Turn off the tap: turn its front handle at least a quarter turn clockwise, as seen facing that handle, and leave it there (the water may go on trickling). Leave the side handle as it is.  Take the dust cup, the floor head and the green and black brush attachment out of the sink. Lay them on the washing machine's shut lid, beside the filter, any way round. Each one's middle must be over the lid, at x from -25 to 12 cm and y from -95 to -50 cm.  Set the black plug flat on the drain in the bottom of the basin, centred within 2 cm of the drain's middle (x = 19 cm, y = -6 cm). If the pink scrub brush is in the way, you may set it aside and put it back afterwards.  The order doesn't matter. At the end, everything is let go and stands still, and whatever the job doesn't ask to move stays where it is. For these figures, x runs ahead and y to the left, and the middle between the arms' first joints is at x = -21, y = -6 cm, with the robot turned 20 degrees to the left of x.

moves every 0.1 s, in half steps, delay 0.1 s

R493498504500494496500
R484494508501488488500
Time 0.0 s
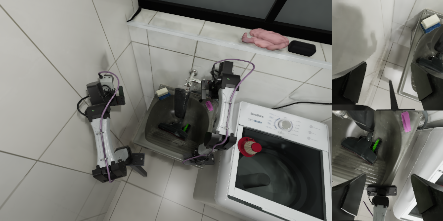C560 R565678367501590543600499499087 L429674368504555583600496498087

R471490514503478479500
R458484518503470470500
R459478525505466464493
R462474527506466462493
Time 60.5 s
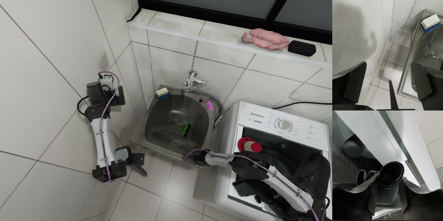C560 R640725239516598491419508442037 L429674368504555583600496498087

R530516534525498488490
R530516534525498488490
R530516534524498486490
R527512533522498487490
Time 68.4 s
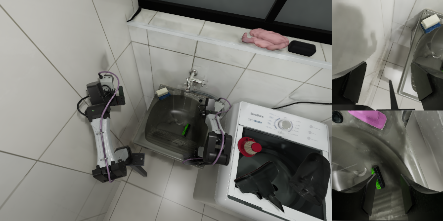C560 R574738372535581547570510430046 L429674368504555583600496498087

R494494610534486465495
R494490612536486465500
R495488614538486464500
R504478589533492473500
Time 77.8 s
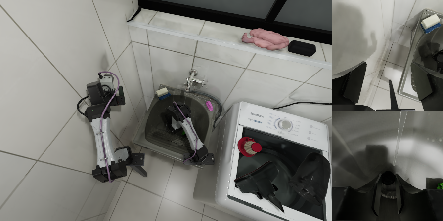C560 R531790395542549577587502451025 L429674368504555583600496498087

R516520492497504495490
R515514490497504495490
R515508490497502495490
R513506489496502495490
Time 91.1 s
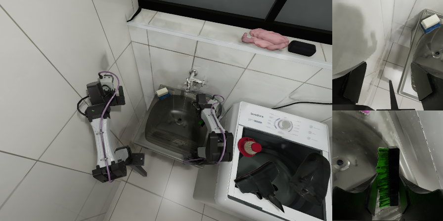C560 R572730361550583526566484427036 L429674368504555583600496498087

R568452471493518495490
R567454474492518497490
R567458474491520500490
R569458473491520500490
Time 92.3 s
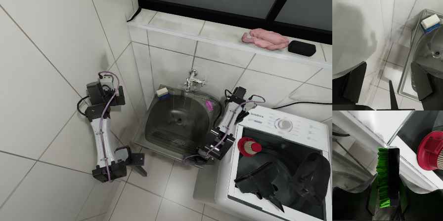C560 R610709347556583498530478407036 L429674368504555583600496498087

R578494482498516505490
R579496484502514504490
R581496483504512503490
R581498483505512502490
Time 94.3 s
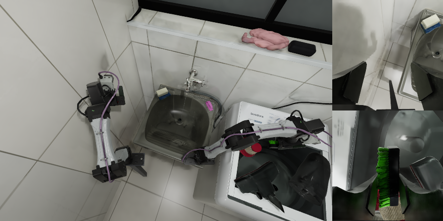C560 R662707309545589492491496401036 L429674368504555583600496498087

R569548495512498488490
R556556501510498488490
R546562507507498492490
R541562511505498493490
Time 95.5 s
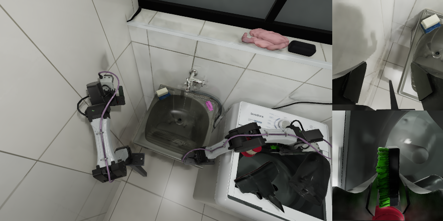C560 R670718306549587495489501401036 L429674368504555583600496498087

R527534514505498496490
R527530514505498496490
R524532513
R524532513
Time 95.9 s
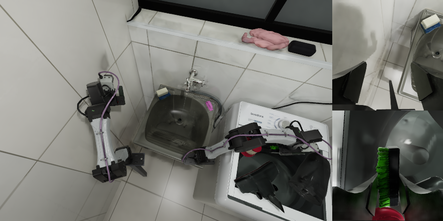C560 R671719306550586495489501401036 L429674368504555583600496498087

R519528511
R515514508
R512502505
R508498503
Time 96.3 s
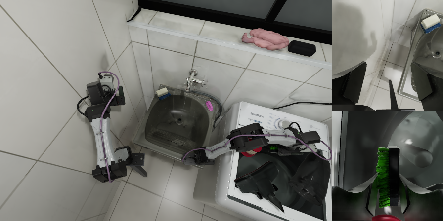C560 R673723307550586497490502401036 L429674368504555583600496498087

hold
hold
hold
hold
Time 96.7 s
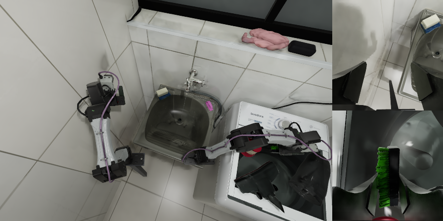C560 R674722307552586497490503401036 L429674368504555583600496498087

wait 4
R497502499499500503523
R497502499499500503523
R497500499498500501521
hold
hold
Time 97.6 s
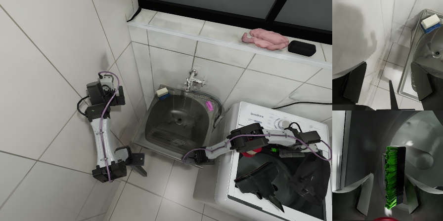C560 R674723308551586497489503401058 L429674368504555583600496498087

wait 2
R491488500
R483478502
R470456501
R459436502
R455412504
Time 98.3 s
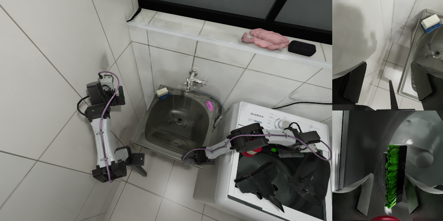C560 R672723307549587497489502401058 L429674368504555583600496498087

R456394506
R462370505501500493500
R465352506502500495500
R464342504
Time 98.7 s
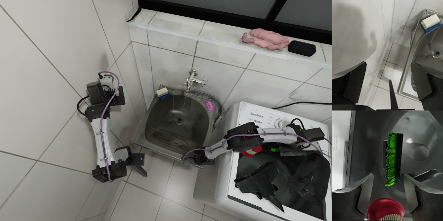C560 R668711307550587497489503401058 L429674368504555583600496498087

R457342503
R455400504
R460462504499498512500
R464518504498498519500
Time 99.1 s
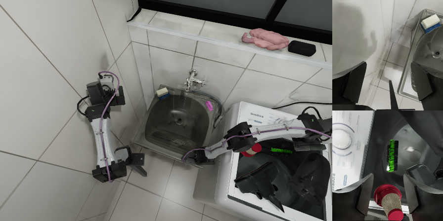C560 R667686307557582498489505401058 L429674368504555583600496498087

R476520505498498514500
R487510506499498507500
R492506506
R494504505
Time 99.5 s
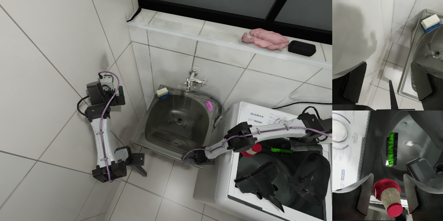C560 R664688308552585498490504401058 L429674368504555583600496498087

R496504502
hold
hold
hold
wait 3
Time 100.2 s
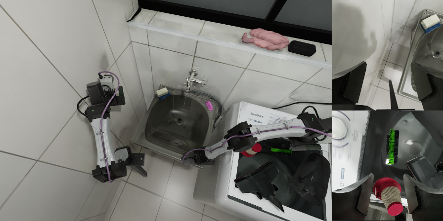C560 R663688308551586498490503401058 L429674368504555583600496498087

hold
hold
hold
hold
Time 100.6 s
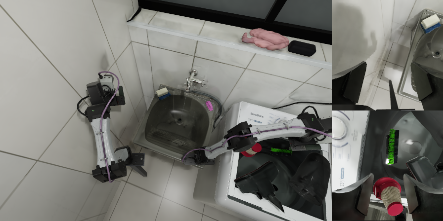C560 R663688308551586498490503401058 L429674368504555583600496498087

hold
hold
hold
hold
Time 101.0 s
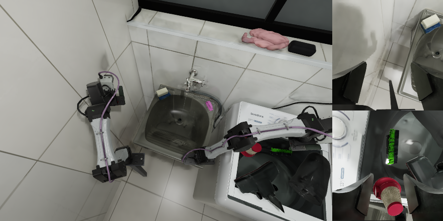C560 R663688308551586498490503401058 L429674368504555583600496498087

done
